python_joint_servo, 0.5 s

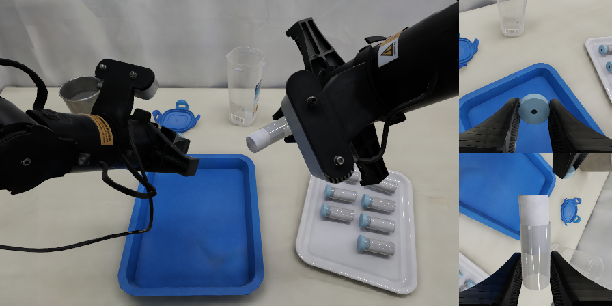R joints 31 75 -63 10 45 -101, 285 -85 271, 44 45 -78, 64 45 62, 22. L joints -35 85 -45 3 3 -9, 330 65 193, 64 -43 -64, -51 -86 7, 24. Camera 19 -16 506, 68 0 -73, 1 -100 1
right.servo_j([0.545, 1.310, -1.108, 0.179, 0.783, -1.757])
right.gripper.move(0.022)
left.servo_j([-0.613, 1.475, -0.781, 0.048, 0.054, -0.164])
left.gripper.move(0.024)

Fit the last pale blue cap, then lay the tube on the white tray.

right.gripper.move(0.000)
left.servo_j([-0.760, 1.302, -0.621, 0.246, -0.185, -0.497])
left.gripper.move(0.000)
